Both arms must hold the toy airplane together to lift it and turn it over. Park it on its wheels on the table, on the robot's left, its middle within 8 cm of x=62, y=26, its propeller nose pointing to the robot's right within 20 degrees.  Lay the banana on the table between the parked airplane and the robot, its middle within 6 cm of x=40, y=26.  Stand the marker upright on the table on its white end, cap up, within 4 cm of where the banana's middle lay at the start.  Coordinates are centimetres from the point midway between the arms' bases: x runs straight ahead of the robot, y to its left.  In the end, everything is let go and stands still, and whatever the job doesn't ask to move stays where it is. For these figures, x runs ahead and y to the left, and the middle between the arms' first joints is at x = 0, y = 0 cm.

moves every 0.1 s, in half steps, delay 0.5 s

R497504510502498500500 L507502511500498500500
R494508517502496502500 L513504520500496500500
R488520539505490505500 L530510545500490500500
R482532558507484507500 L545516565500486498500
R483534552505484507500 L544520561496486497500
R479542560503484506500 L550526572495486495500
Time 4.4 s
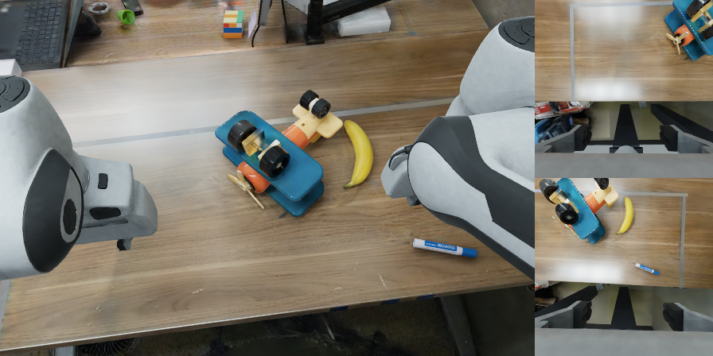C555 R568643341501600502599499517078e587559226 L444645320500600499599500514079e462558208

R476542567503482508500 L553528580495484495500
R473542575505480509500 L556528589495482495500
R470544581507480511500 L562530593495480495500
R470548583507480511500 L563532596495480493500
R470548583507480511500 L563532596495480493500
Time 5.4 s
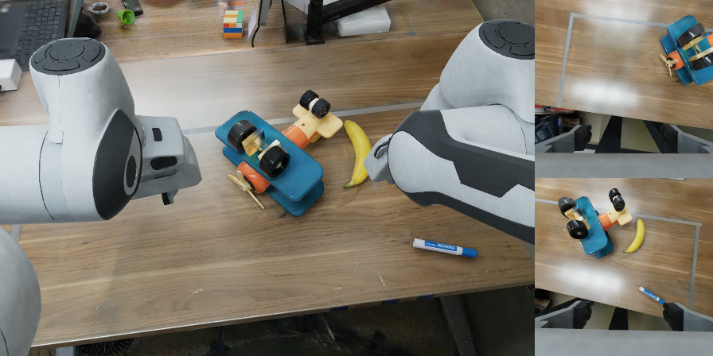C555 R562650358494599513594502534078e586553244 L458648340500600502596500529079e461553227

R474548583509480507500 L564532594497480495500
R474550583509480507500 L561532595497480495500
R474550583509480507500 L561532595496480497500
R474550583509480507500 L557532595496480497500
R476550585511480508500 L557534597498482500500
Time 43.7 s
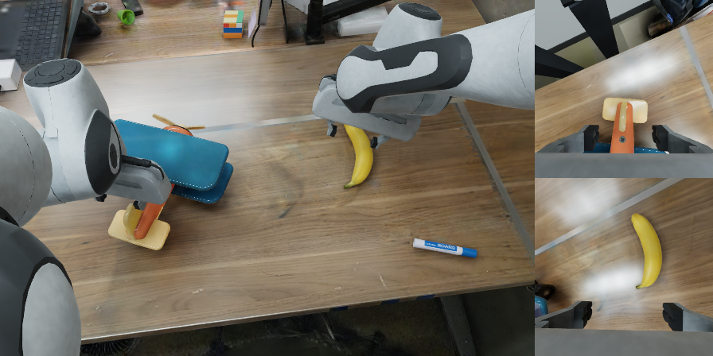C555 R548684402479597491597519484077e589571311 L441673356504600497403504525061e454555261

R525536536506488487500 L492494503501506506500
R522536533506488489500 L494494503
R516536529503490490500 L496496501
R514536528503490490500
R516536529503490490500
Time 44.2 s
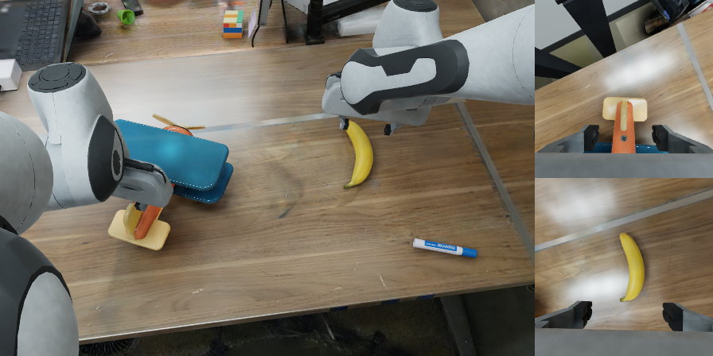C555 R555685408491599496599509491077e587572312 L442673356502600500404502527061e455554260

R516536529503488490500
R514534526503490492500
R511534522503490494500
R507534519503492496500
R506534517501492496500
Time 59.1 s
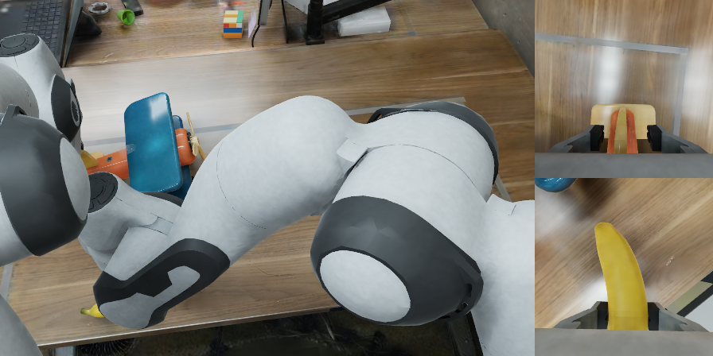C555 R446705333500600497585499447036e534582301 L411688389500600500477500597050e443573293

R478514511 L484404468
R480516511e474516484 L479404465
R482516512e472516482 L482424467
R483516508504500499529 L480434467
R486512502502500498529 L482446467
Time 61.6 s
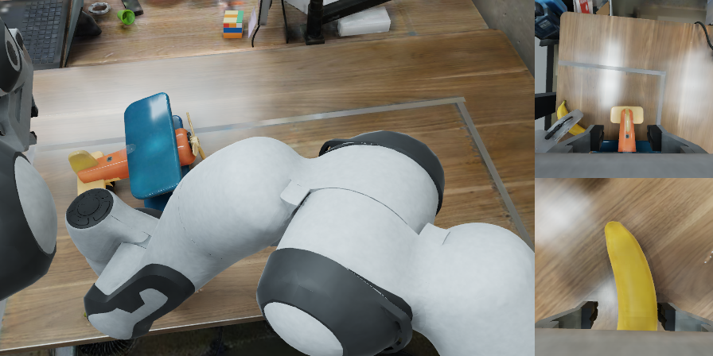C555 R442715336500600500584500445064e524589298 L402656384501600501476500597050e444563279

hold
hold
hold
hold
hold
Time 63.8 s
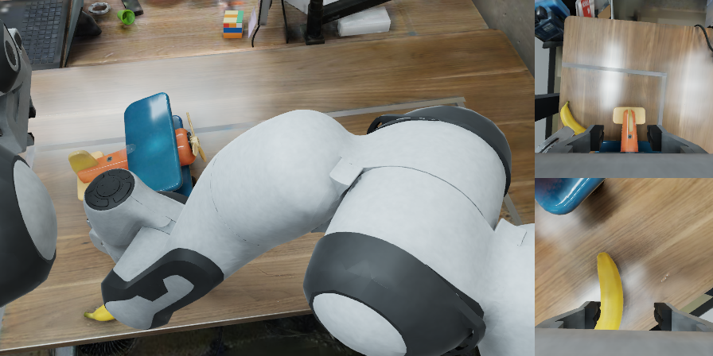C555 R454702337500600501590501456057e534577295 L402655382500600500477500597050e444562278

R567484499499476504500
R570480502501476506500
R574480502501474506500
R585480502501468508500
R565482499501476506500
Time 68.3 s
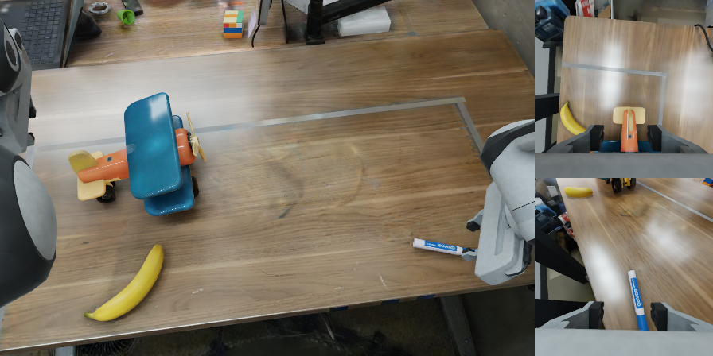C555 R597695350456589513536504593051e588555282 L402655382500600500477500597050e444562278

R524514516497484504500
R524512516499484506500
R524512516499484506500
R520512513497486506500
R515512510495488503500
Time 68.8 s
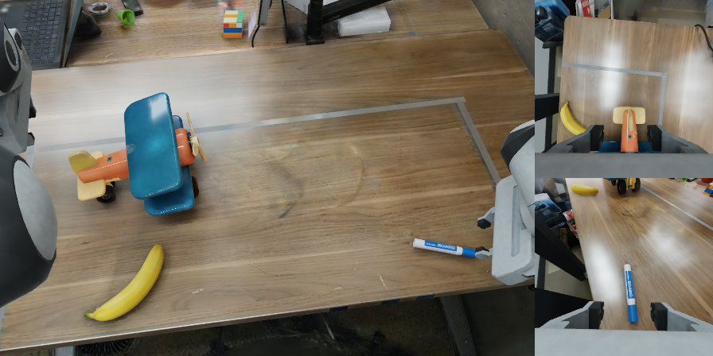C555 R602695352454588514529500596051e590557285 L402655382500600500477500597050e444562278

R510512512495490503500
R507512511495490503500
R507510511495492503500
R507510511495492503500
R507510509495492503500
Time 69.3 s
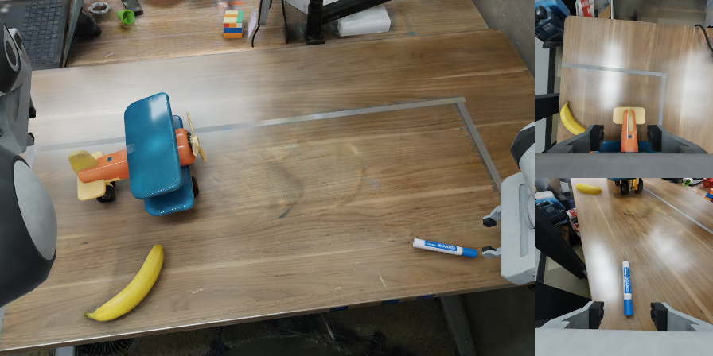C555 R605696352453587515526498597051e592557286 L402655382500600500477500597050e444562278

R505510507495496503500
R501506504
R497502504
R496498501
R494494499
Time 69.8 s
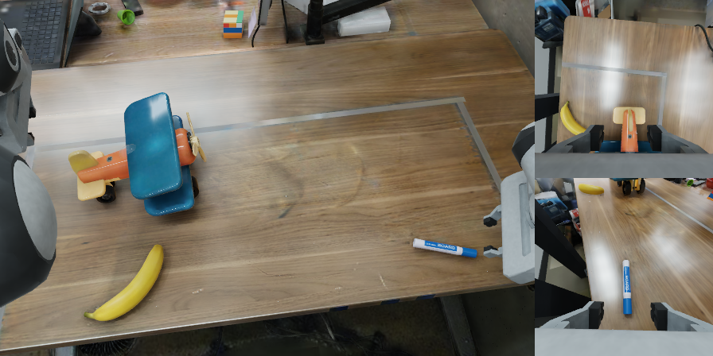C555 R606696353452587513523498597051e593558287 L402655382500600500477500597050e444562278

R496494499
R498494498
R500494498
R500494498
R500494498
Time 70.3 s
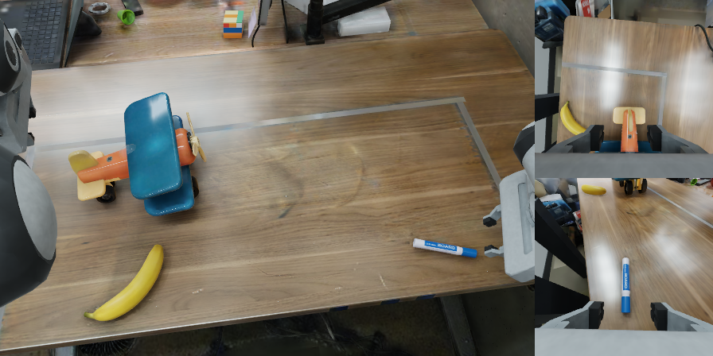C555 R607698354451586511521500598051e594559290 L402655382500600500477500597050e444562278

R498494498
R498494498
R494502499
R488514500
R475538503500500498496
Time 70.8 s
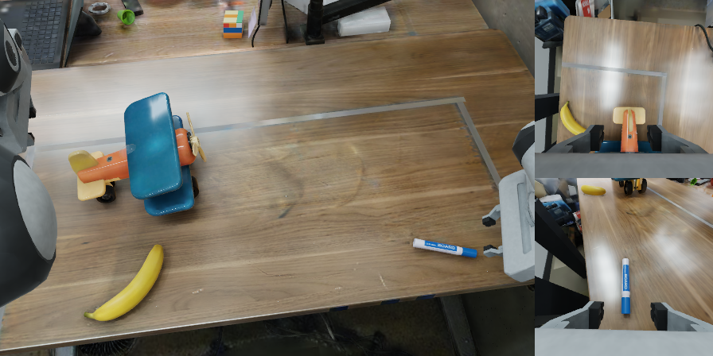C555 R606698354450586510522501598051e594559290 L402655382500600500477500597050e444562278

R465560505
R456584508
R454600510
R467586507
R476578511
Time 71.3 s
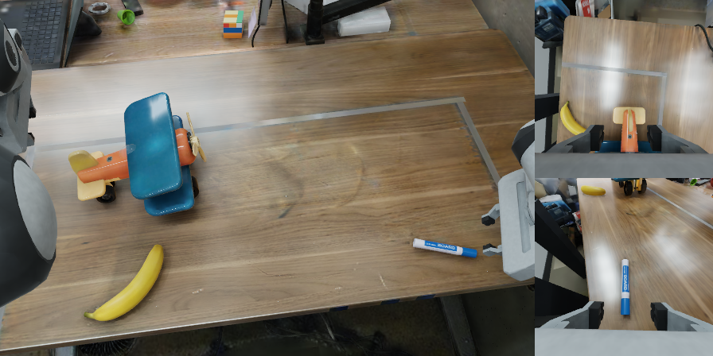C555 R606698354450586510521501598050e594559290 L402655382500600500477500597050e444562278

R484566516
R488554516
R490546515
R494538511
R499530510
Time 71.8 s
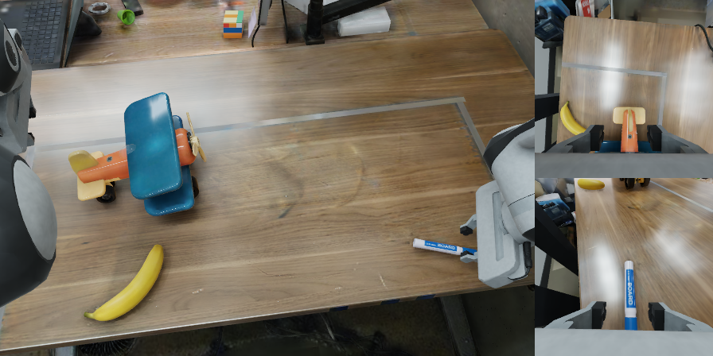C555 R598707354450586509522502598046e595563297 L402655382500600500477500597050e444562278

R501526508
R501524508
R499526508505500497495
R499524506504500499495
R499520504502500498494
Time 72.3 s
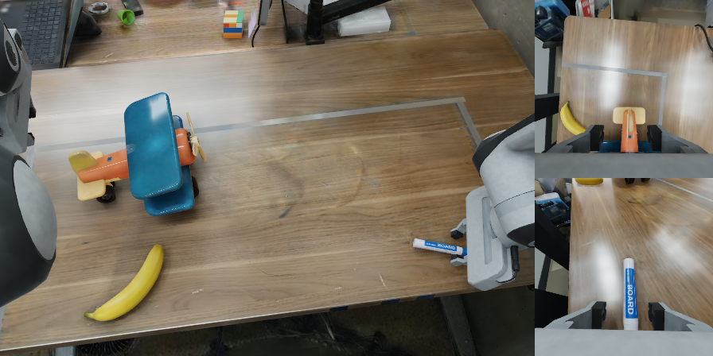C555 R596712355450586509522503598046e596566302 L402655382500600500477500597050e444562278

R504512503500500500494
R504502503500500500494
R504496503
R502492500
R500492498
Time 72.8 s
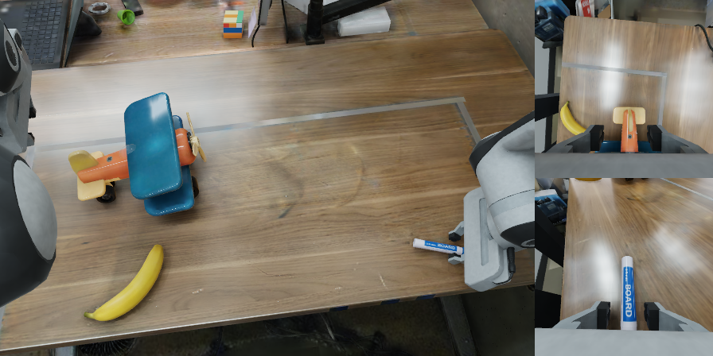C555 R595714356451587510522501598038e596567304 L402655382500600500477500597050e444562278

R498492498
R496492497
R496492497502500500495
R496492497502500500495
R498492498500500500494
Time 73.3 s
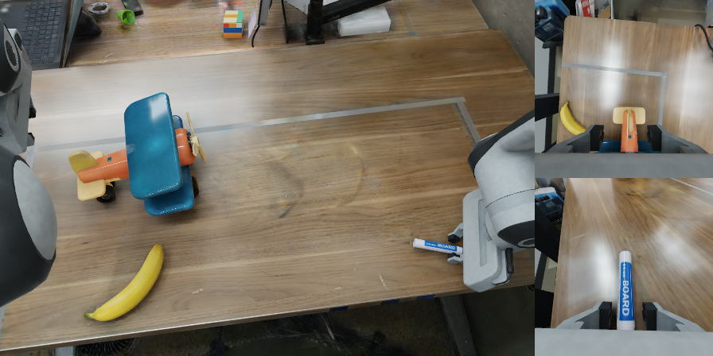C555 R596716356451587510522500598033e596569306 L402655382500600500477500597050e444562278

R498494498500500500494
R499494496500500500495
R499494496500500502494
R499496494500500502495
R499498494500500502494
R499498496500500500495
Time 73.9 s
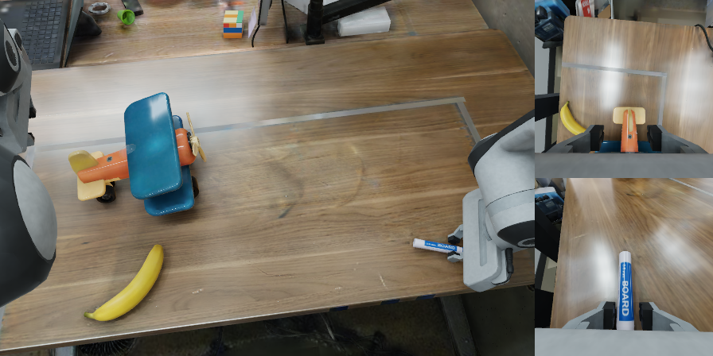C555 R596716356451587511522500598021e596569306 L402655382500600500477500597050e444562278

R500500498500502500495
R500482500500502500507
R500466500
R500450500
R500438500
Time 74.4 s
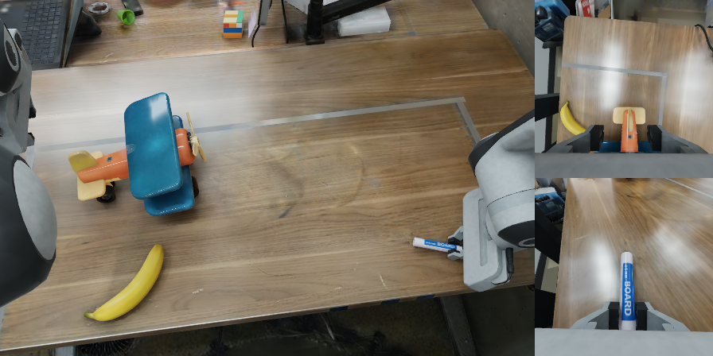C555 R596715356451587511521500598016e596568305 L402655382500600500477500597050e444562278

R500452498
R501470496
R501488494494498499500
R501500492492498499500
R501506494492498499500
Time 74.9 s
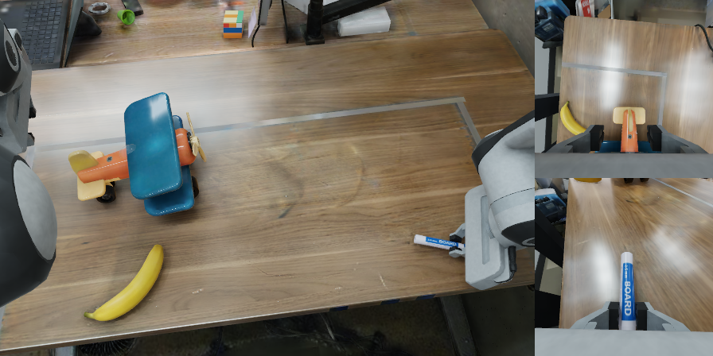C555 R596711356451586513522498598016e595566302 L402655382500600500477500597050e444562278

R500504498494498497500
R500504500
R500504502
R502504502
R504504503
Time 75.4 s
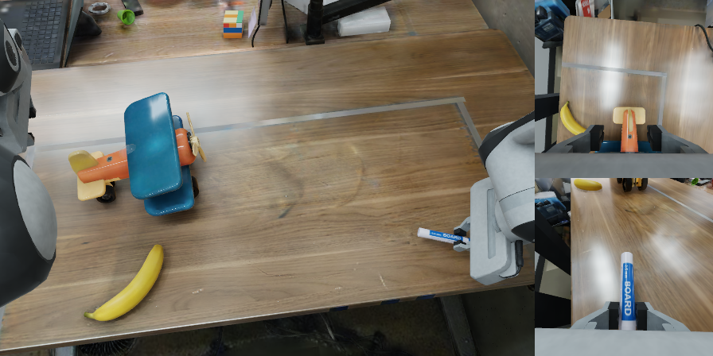C555 R596706356451586513523498597016e593562297 L402655382500600500477500597050e444562278

R504504503
R504504503
R504502503
R502502502
R496500512499498496500
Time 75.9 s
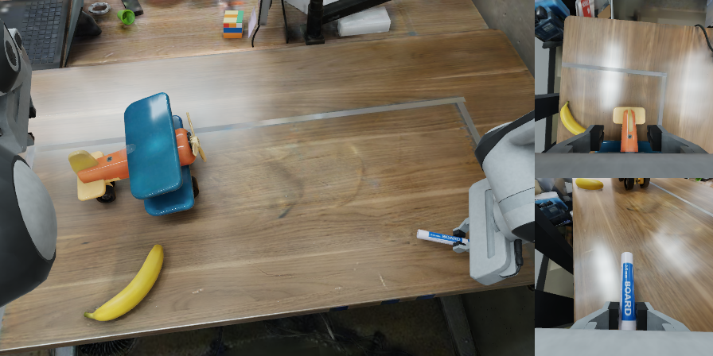C555 R596706356451586511522500598016e593562297 L402655382500600500477500597050e444562278

R491498519497496494500
R479492537492490485500
R466486554489486478500
R454480570486482470500
R446476579485480466500
R459482561490486472500
R463484561490486470500
R469486560489484466500
R468486566485484460500
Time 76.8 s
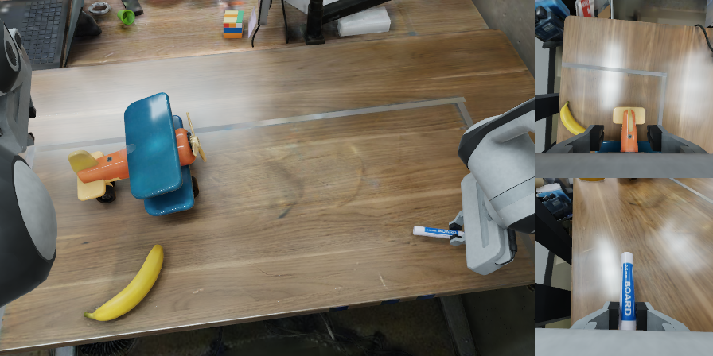C555 R593705360458591503516504599016e591562298 L402655382500600500477500597050e444562278

R459486573486484458500
R457488573486486456500
R459492573486486454500
R464496570489488452500
R468498570491488452500
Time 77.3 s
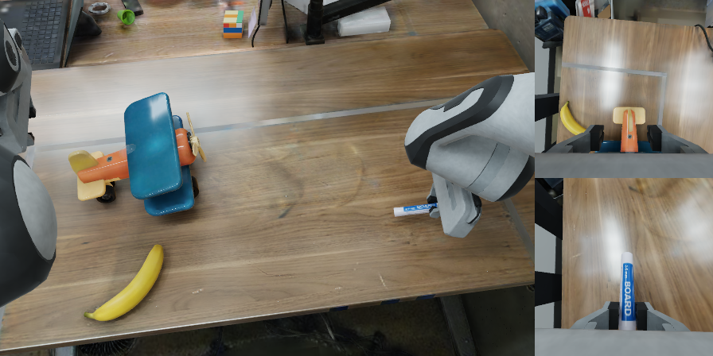C555 R585700372481598491505510599016e583563300 L402655382500600500477500597050e444562278

R468502570493490451500
R470504570497490449500
R470506570499490449500
R468506568501490448500
R468504568503490448500
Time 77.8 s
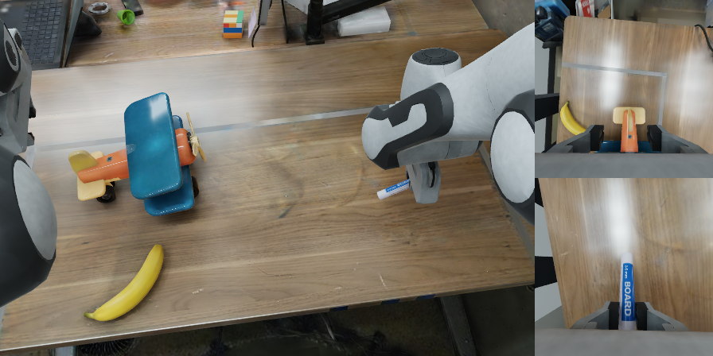C555 R576695384513598485499515599016e573566304 L402655382500600500477500597050e444562278

R468504568507490449500
R468502568509490449500
R470502569511492449500
R470502569515492450500
R470502569517490450500
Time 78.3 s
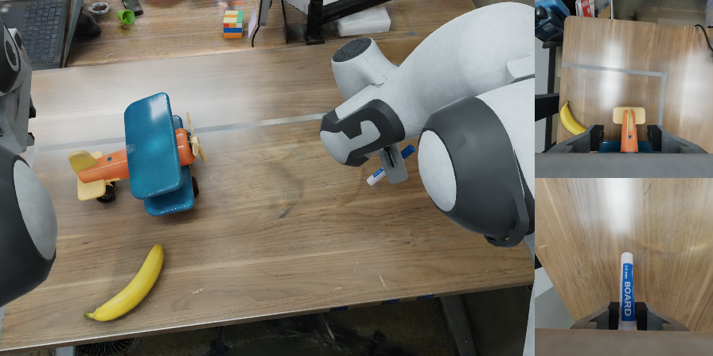C555 R569694396545588488496515599016e562573311 L402655382500600500477500597050e444562278

R473508563517490454500
R476512555516492458500
R484522544513496467500
R491528533508498475500
R499530522504500484500
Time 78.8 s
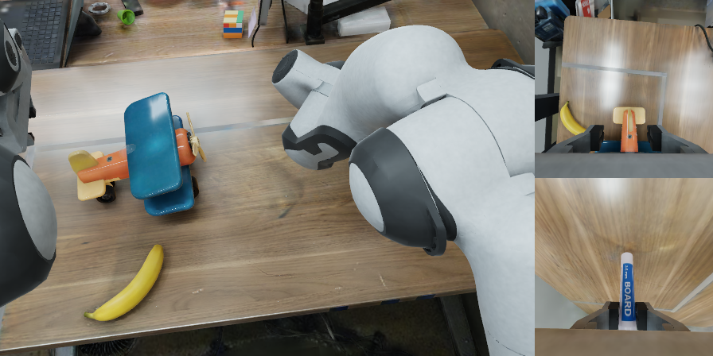C555 R562694407571570501492508599016e549584315 L402655382500600500477500597050e444562278

R504528513501502490500
R507518507499504494500
R508510503
R508504501
R506504499
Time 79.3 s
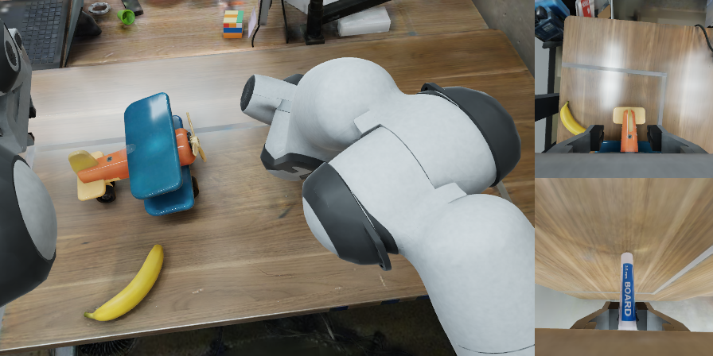C555 R557697415584553512486500599016e539595318 L402655382500600500477500597050e444562278

R506504499
R506504499
R506504499498504498539
R506504499498504500539
R504504499498502500526
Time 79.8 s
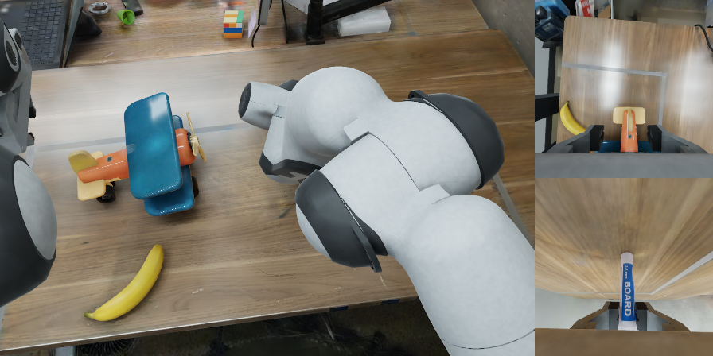C555 R556699417585551513486499599016e538599319 L402655382500600500477500597050e444562278

R504504499
hold
hold
hold
hold
hold
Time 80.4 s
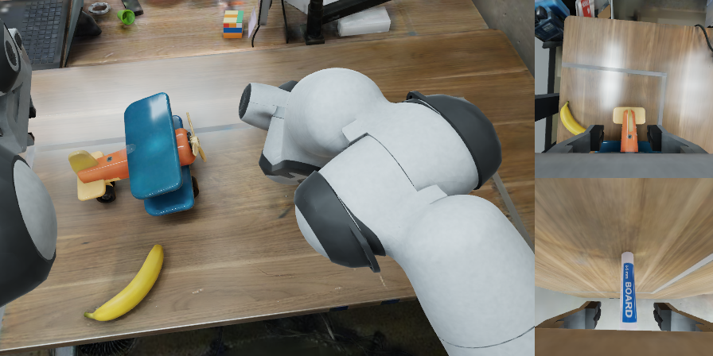C555 R557700417586549512487500599056e538600319 L402655382500600500477500597050e444562278

R492496497
R486492498
R473480494
R459470492
R449448487
R444428484
R448400483
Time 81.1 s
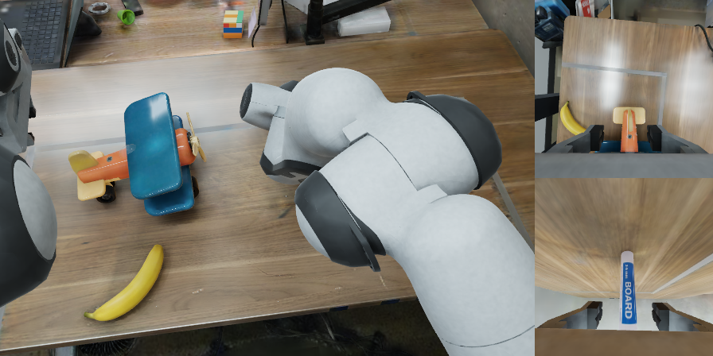C555 R558700417586549512487500599054e538600320 L402655382500600500477500597050e444562278

R454380481495500503500
R466378481495500505500
R475382480495500505500
R483410479493500505500
R489436480493500505500
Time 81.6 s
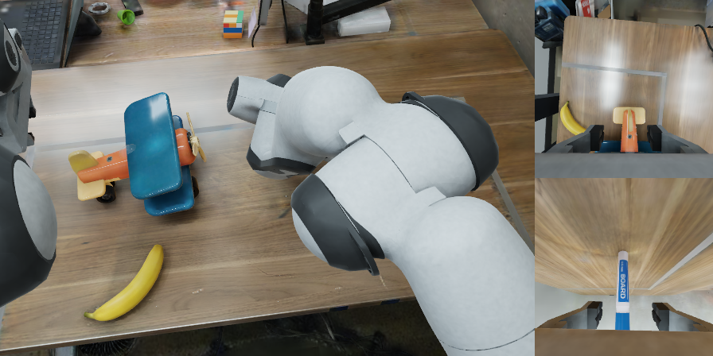C555 R551693418587548512487498599054e537599318 L402655382500600500477500597050e444562278

R493466479494500503500
R497486479494500503500
R497496479494500503500
R497498481494500503500
R497498481494500503500
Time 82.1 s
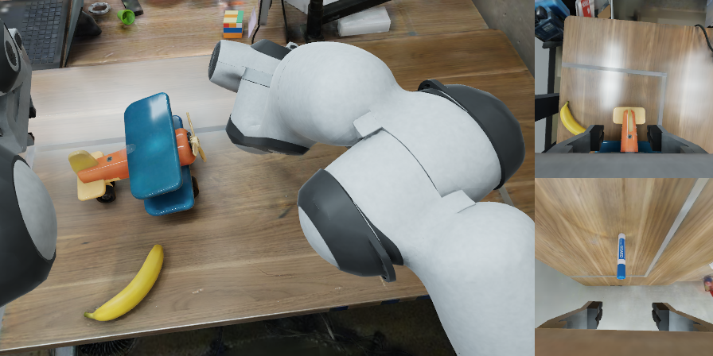C555 R545673418587548512487498599054e538590313 L402655382500600500477500597050e444562278

R497498481
R498498484
R500496486
R501494490
R503494494
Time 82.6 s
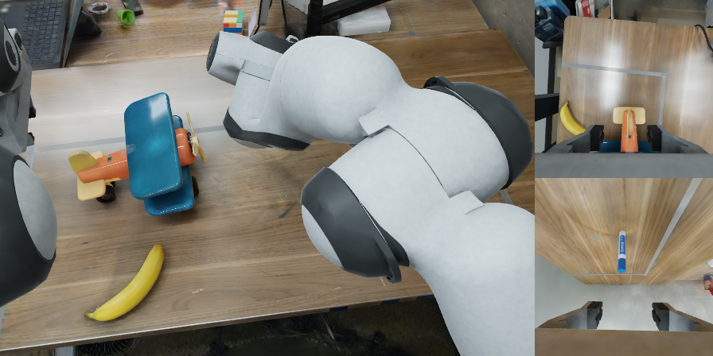C555 R545670417586549512488498599054e539589312 L402655382500600500477500597050e444562278

R502498498
hold
hold
R499504504
R499504504
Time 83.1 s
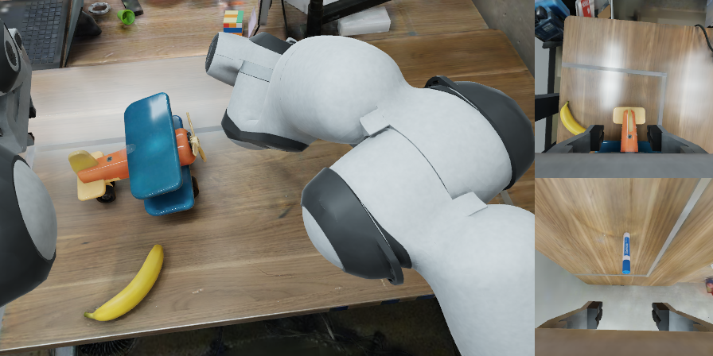C555 R544670415586550510487501599054e539588311 L402655382500600500477500597050e444562278

R497502504
R497502504
R497502504
R497502504
R497502504
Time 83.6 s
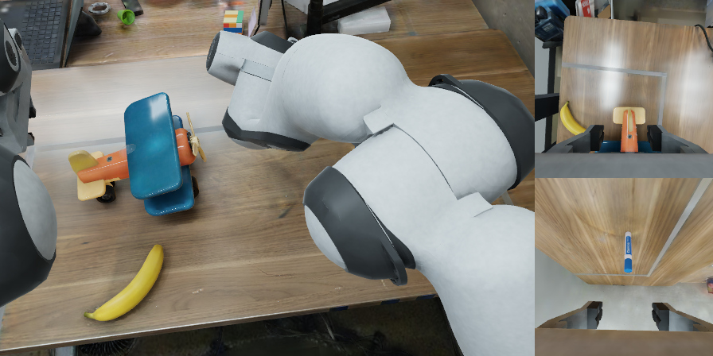C555 R545669415586550510488501599054e539587311 L402655382500600500477500597050e444562278

R499502504
R499502504
R499502504
R499502504
hold
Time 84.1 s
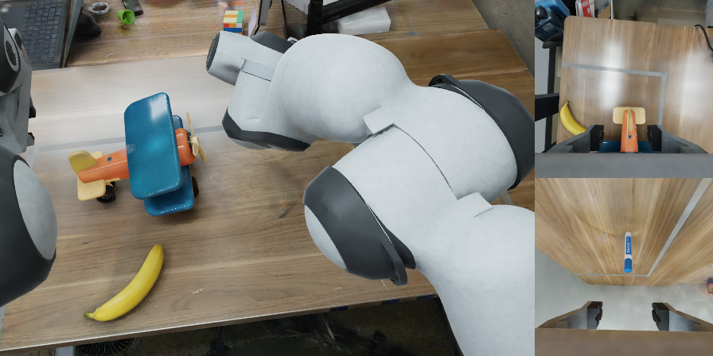C555 R545670415586550510488501599054e539587311 L402655382500600500477500597050e444562278

hold
hold
hold
hold
hold
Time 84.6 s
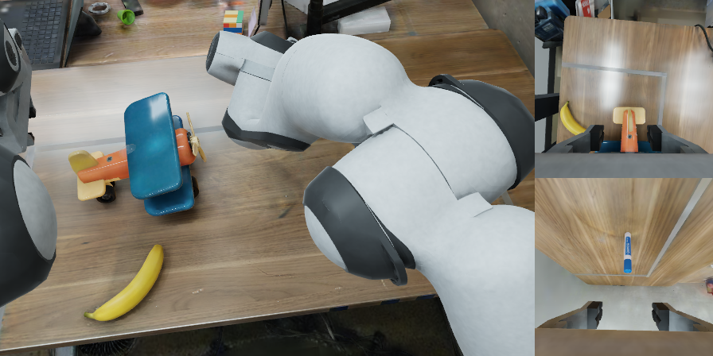C555 R544670415586550510487501599054e539587311 L402655382500600500477500597050e444562278

done
